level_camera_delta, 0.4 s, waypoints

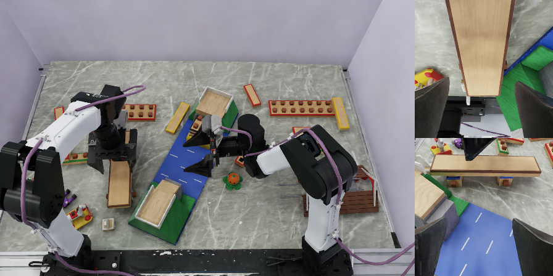R -32 860 467, -99 8 -5, -5 0 100, 78. L -230 880 439, 3 100 2, 100 -3 7, 78. Camera 974, 3 85 52, 100 -3 0

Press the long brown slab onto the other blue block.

R500500500500500500500 L505517451499511501445
